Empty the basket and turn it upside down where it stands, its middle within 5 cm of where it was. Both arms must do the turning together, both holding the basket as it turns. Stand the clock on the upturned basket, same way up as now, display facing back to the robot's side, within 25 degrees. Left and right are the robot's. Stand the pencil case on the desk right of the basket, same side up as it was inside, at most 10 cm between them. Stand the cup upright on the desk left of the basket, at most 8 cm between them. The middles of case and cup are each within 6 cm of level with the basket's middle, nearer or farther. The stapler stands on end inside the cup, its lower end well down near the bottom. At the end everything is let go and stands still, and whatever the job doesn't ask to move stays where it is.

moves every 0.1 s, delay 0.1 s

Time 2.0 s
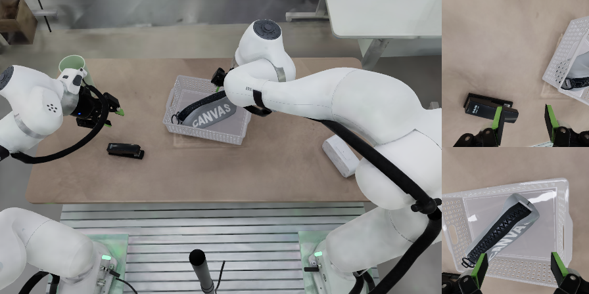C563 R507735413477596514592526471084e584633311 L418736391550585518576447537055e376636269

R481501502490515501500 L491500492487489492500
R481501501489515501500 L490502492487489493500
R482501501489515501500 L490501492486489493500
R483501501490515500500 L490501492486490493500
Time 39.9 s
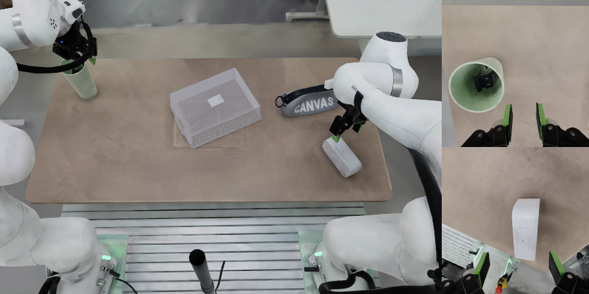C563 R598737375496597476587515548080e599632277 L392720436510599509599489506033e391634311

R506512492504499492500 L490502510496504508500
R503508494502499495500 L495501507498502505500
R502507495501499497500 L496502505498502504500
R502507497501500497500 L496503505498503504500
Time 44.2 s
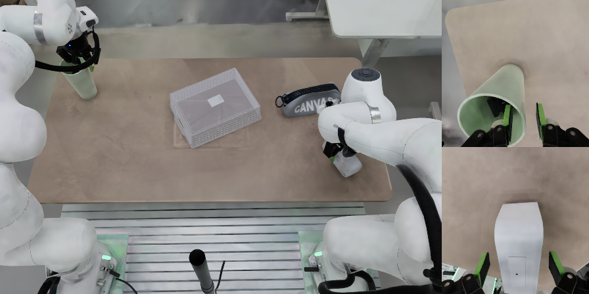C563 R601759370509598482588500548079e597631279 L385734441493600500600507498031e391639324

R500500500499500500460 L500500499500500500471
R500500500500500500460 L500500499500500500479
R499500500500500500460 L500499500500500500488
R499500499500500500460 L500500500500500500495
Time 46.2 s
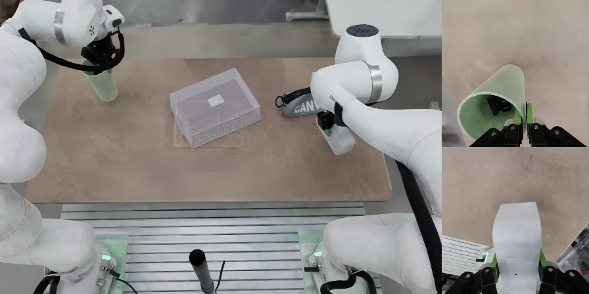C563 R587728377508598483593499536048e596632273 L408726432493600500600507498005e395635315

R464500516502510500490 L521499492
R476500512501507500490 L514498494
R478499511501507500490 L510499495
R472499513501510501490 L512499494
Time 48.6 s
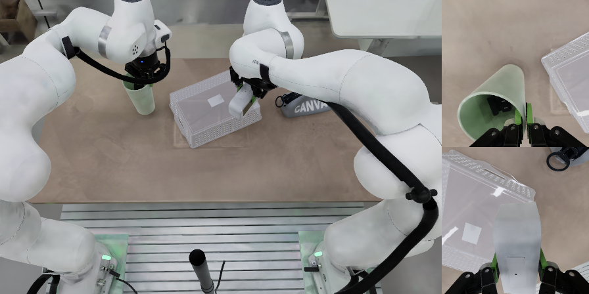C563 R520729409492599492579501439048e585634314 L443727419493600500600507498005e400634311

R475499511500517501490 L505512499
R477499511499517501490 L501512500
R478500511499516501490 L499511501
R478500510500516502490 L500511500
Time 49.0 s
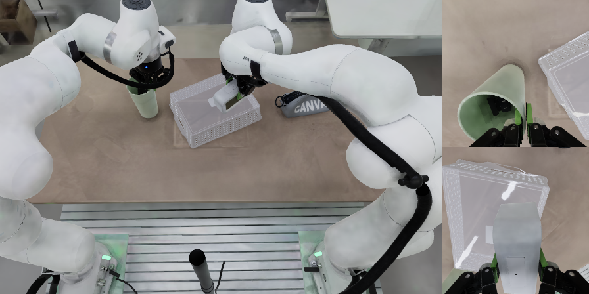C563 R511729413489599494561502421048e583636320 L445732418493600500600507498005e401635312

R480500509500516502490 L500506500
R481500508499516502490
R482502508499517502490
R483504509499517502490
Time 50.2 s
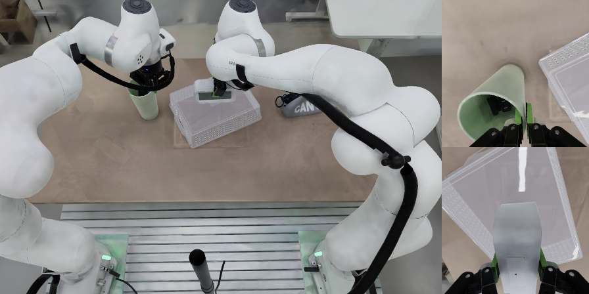C563 R496736420480598499504500400048e579640328 L445734418493600501600507498005e401635312

R499504499500501501490
R499503499
R499504500
R498507500
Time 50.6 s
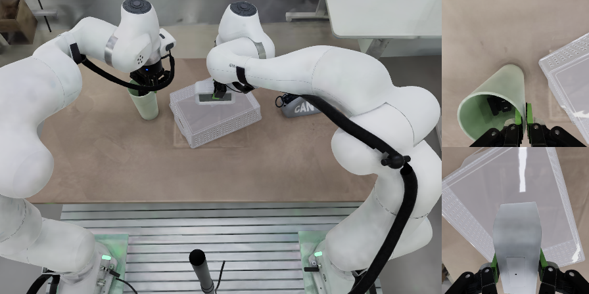C563 R496739420480598500503500400048e579641328 L445734418493600501600507498005e401635312

R498505500
hold
hold
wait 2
R499500499500500500536 L500500500499500500538
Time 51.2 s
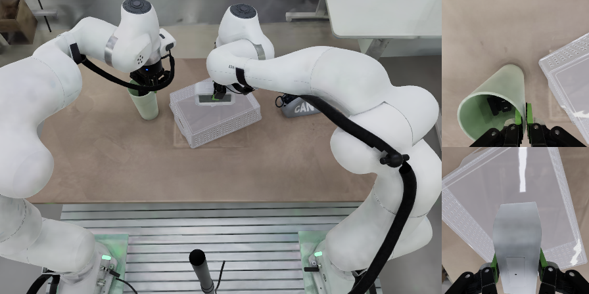C563 R496740420479598500503500400048e578641329 L445734418493600501600507498005e401635312

R499500499500500500536 L500499500499500500538
R500493499500500500536 L500492500500500500536
R500484500500500500528 L501484501500501500527
R501470500499501500519 L501471499499501500519
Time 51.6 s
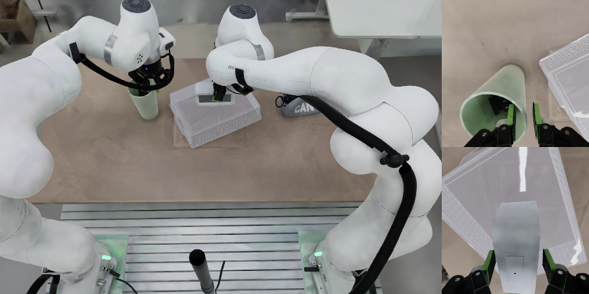C563 R495739420479598500503501400070e578641328 L445733419493600501600507498028e401635312

R501461499499501500510 L501463499499500500511
R501459499 L501460499
R501461498 L501462498
R501470499 L501471498
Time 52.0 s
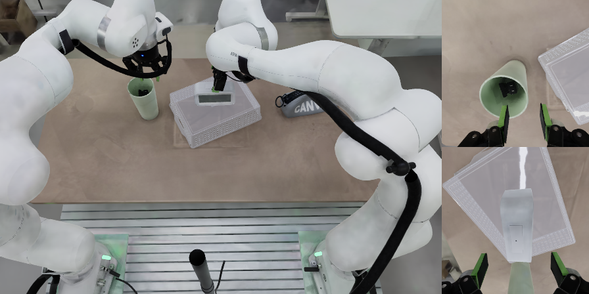C563 R495722420479598500503501400084e580639325 L445716419493600501600507498043e400634309

R501478500 L501479499
R501490500 L501491499
R500496499 L502497499
hold
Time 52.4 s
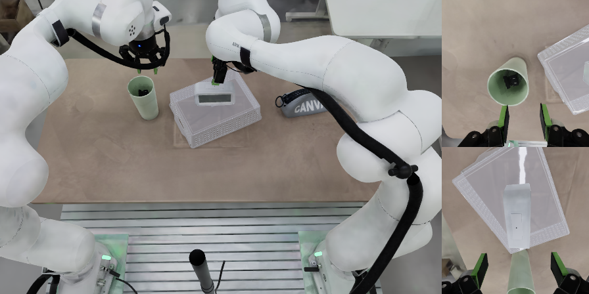C563 R496717420479598500503500400084e580638324 L445710419493600501600507498043e400634308

hold
hold
hold
hold
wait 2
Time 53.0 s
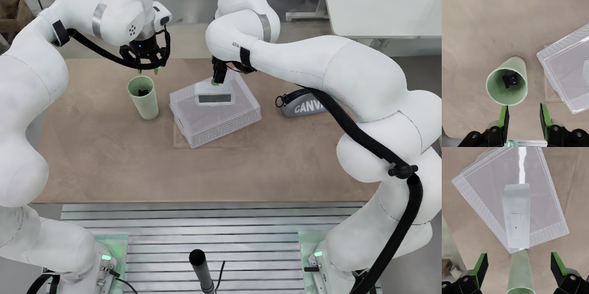C563 R495716420479598500502500400084e580638324 L445711418493600501600507498043e400634308

hold
hold
hold
hold
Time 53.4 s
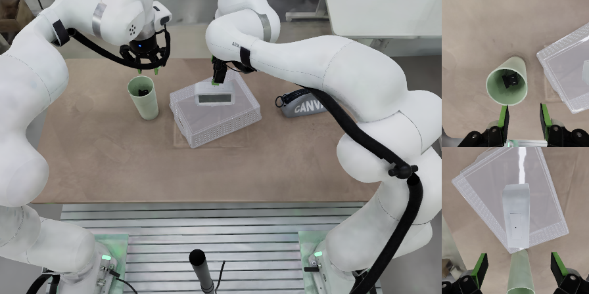C563 R496716420479598500502500400084e580638324 L445710418493600500600507498043e400634308

hold
hold
hold
hold
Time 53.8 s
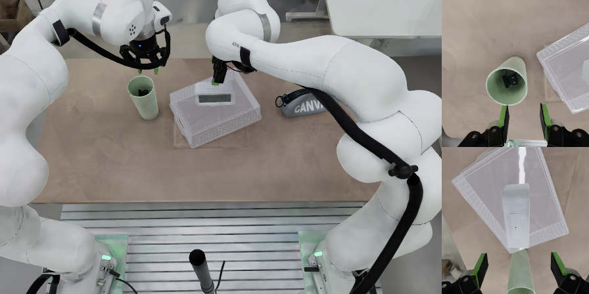C563 R496716420479598500502500400084e580638324 L445710418493600500600507498043e400634308

hold
hold
hold
hold
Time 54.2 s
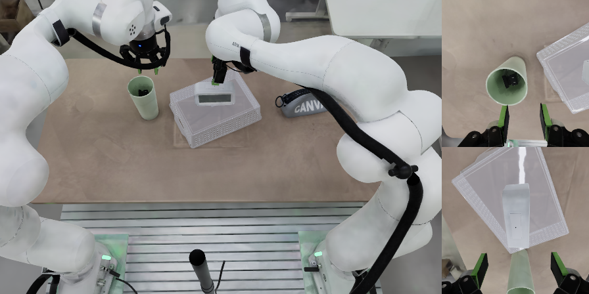C563 R496716420479598500502500400084e580638324 L445710418493600500600507498043e400634308

done
